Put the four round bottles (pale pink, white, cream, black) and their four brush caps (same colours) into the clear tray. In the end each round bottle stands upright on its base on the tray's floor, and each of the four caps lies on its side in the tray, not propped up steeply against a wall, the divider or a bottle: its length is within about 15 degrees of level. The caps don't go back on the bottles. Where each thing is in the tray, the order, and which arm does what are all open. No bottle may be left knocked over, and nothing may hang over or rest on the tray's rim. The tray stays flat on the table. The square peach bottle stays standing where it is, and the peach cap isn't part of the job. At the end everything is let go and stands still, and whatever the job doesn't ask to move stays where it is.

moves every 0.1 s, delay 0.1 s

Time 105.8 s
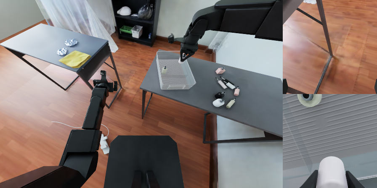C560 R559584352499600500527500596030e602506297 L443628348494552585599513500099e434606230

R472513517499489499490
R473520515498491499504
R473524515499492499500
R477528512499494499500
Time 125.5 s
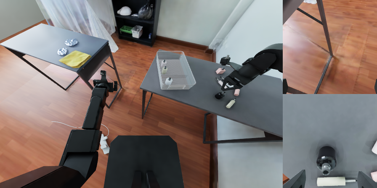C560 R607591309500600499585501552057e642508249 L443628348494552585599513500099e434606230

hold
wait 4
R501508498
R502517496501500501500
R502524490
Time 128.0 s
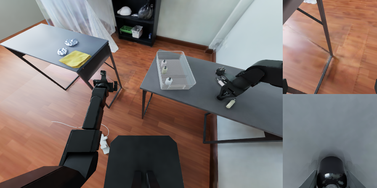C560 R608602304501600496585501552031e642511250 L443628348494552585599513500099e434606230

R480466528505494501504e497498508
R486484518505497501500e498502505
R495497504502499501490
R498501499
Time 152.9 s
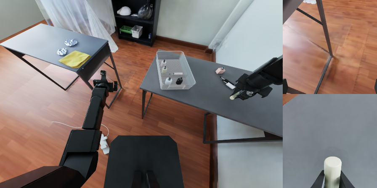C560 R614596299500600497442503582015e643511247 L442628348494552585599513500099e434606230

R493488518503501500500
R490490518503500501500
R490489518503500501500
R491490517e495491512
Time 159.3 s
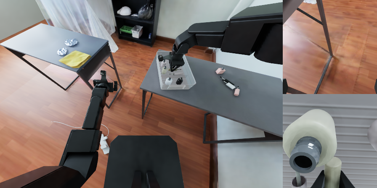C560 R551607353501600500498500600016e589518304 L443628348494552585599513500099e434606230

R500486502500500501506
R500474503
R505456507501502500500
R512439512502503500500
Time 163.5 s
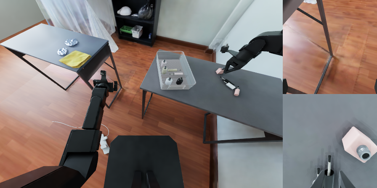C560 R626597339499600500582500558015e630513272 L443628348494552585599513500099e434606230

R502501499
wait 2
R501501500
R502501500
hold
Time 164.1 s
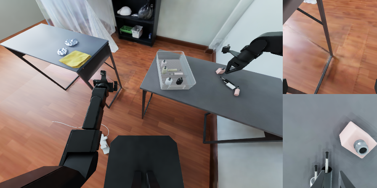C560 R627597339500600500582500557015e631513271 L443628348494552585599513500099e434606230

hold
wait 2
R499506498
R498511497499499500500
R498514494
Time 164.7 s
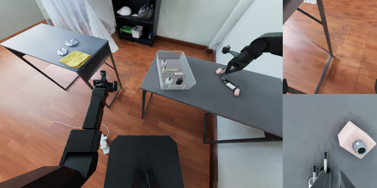C560 R628598339500600500582500557015e631513271 L443628348494552585599513500099e434606230

R499514496
R497508499
R498507499
R497507500
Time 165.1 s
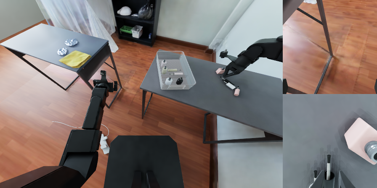C560 R628603337500600499582500557015e631515272 L443628348494552585599513500099e434606230

R498509499
R497507499
R497506500
R497506500
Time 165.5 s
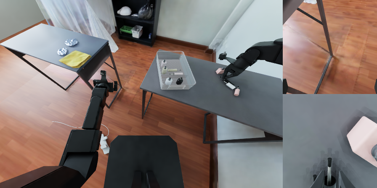C560 R628606336500600499582500557015e631516272 L443628348494552585599513500099e434606230

R497508499
R497505500
R497502501
R496500503
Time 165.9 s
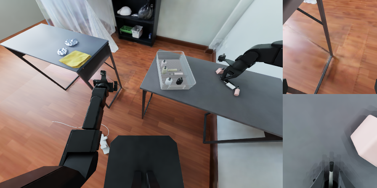C560 R628608335500600499582501557015e631517272 L443628348494552585599513500099e434606230

R496500503
R496500503
R496500503
R496500503
R496500503
R497500502
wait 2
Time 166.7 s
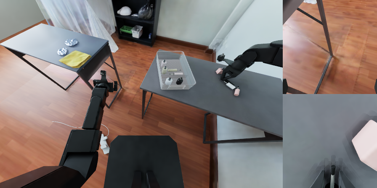C560 R627608336500600499582500557015e630517272 L443628348494552585599513500099e434606230

hold
R500500501500500500484
R500499501500500500484
hold
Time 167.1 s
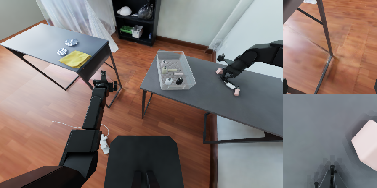C560 R628608336500600499582500557003e630517272 L443628348494552585599513500099e434606230

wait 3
R498488504
R498476508
R487462517503498502498
R479453522504496501498
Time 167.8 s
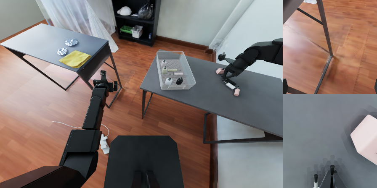C560 R628606335501600496582501557002e630516272 L443628348494552585599513500099e434606230

R475465519503494502498
R476480514503494502498
R483490507501496501498
R489490504501497501498
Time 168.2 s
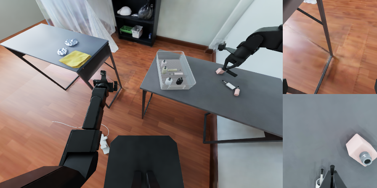C560 R621594341501600498579500562002e629511274 L443628348494552585599513500099e434606230

R490489506502497501498
R488489507502497501498
R487489507501497501498
R487489507502497501498
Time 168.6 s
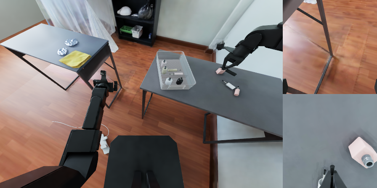C560 R619593342501600498577500563002e628511274 L443628348494552585599513500099e434606230

R490490506502497502498
R494491504
R496492505
R496493505
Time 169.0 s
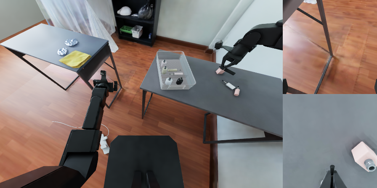C560 R617592342501600498576501566002e628510275 L443628348494552585599513500099e434606230

R496493505
R496492505
R497494504
R498497502
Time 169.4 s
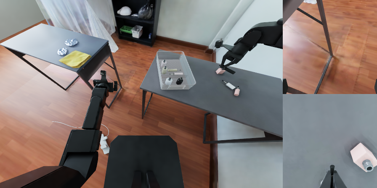C560 R617591343500600499575501566002e628510275 L443628348494552585599513500099e434606230

hold
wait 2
R491496502500498500498
R481492504500496500498
R468492508501491500498
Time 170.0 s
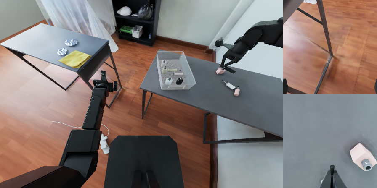C560 R615590344500600499575501566002e627510276 L443628348494552585599513500099e434606230

R461495509501488500498
R461498508500487499498
R463499508500487499498
R465499508501486500498
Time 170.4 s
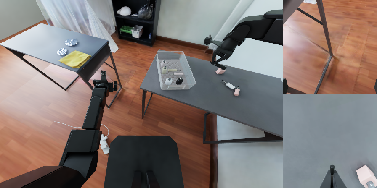C560 R601588347500600499564500577002e623509281 L443628348494552585599513500099e434606230

R465499508501485500498
R466499508500486500498
R466499509500486499498
R467500511501486499498
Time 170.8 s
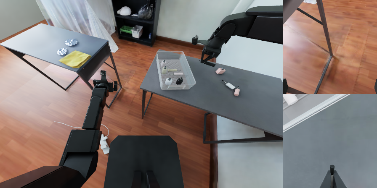C560 R586587350500600499546501589002e616509287 L443628348494552585599513500099e434606230

R469499511501486500498
R471500511501487499498
R471501512501488499498
R469501511500488500498
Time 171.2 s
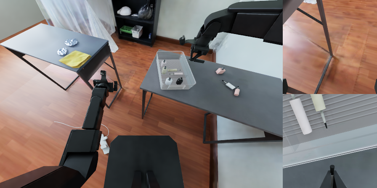C560 R572587354500600499526501597002e606509295 L443628348494552585599513500099e434606230

R469502511500489499498
R470505511501490499498
R470508510500490500498
R473515508500492500498
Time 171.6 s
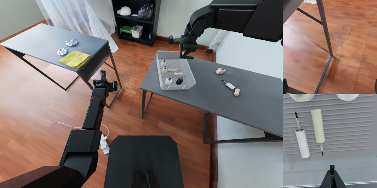C560 R558586358500600500508500600002e596509301 L443628348494552585599513500099e434606230

R476524507500494499498e475522512
R486535500497497499498
R494539498
R503532498
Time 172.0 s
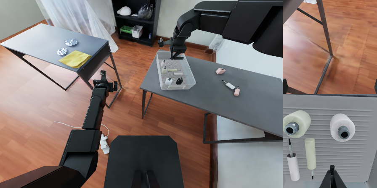C560 R548592361500600501498499600002e586514305 L443628348494552585599513500099e434606230

R505525499
R503522499
R501522497
R502521495
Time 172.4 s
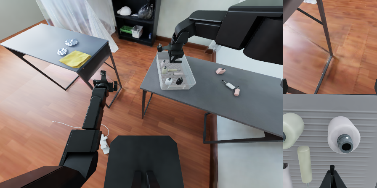C560 R549599362500600501499499600002e584518306 L443628348494552585599513500099e434606230

R503519496
R504517497
R502517497
R502518496
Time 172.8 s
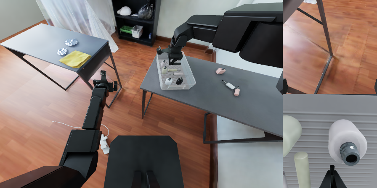C560 R549602362500600501499499600002e583520306 L443628348494552585599513500099e434606230

R502518496
R503514496
R503511496
R503510496
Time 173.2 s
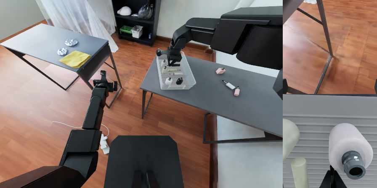C560 R549605361500600501499499600002e583522306 L443628348494552585599513500099e434606230

R503509496
R503509496
R503509496
R503508497
R503505498
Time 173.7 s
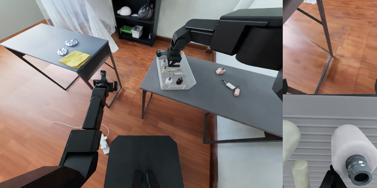C560 R549606361500600500499500600002e583522306 L443628348494552585599513500099e434606230

R502502500
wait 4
R501500500500500500514
R501499500500500500514
R501486501500500500511
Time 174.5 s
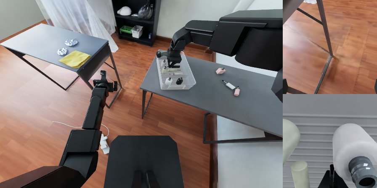C560 R549607361501600500500500600009e583523306 L443628348494552585599513500099e434606230

R501474503
R512460503502502501500
R525448503503505501500
R537458497503507500500
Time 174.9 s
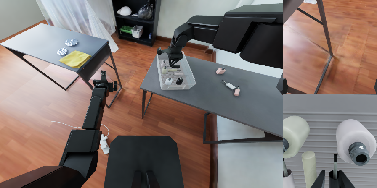C560 R551599360500600498502502600015e586520305 L442628348494552585599513500099e434606230

R538475493502508500500
R518489489500503501500
R519493489500504500500
R524492487500507500500
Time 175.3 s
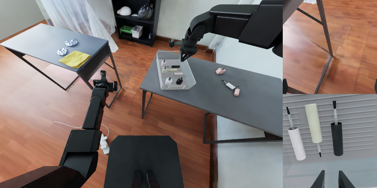C560 R563591358500600500512500599015e598514300 L443628348494552585599513500099e434606230

R536493485500510499500e536498479
R541493486501512499500e536497476
R532494485501512502500
R530497482500510501500
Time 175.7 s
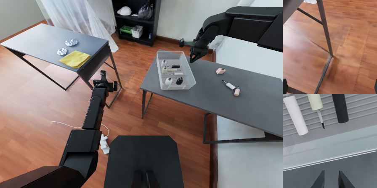C560 R576590353501600500529499596015e610513292 L443628348494552585599513500099e434606230

R531498482500510501500
R533497482499512501500
R534498482499513500518
R533498483500512500518
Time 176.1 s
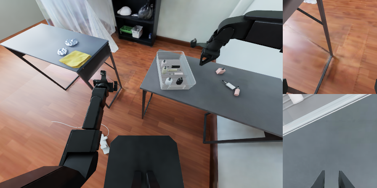C560 R589589347500600501546499589019e620512284 L443628348494552585599513500099e434606230

R531498482500511501510
R532499482500512501500
R533500482499512500500
R533500482499511500500
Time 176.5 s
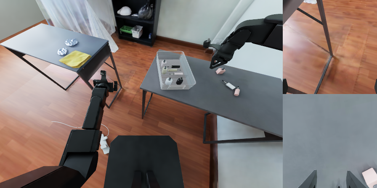C560 R602589342501600501561499579032e628512275 L443628348494552585599513500099e434606230

R532502482499511501500
R533503480499511501500
R534506479499511500500
R533508479499510500500
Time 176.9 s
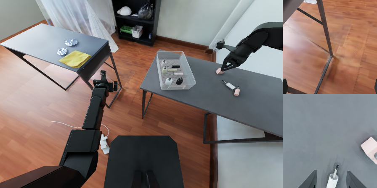C560 R616589336501600502573498568032e634511267 L443628348494552585599513500099e434606230

R529510479498508501500
R526511481498507501500
R521510484498506500500
R518511486498505500500
